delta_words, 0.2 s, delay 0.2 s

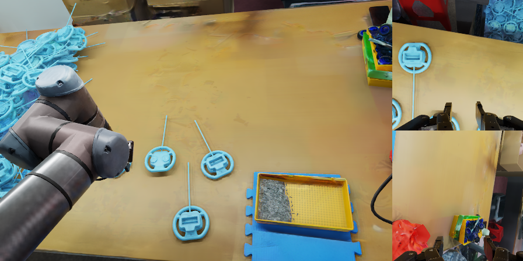R 373 475 422, 15 64 75, -5 -75 66, 60. L -313 633 409, 2 100 -1, -100 2 -5, 36. Camera 839, -13 77 62, 99 16 0

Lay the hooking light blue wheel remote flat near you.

R right 0 tipaway 0 close 1 L left 3 up 3 away 1 tipaway 0 close 1
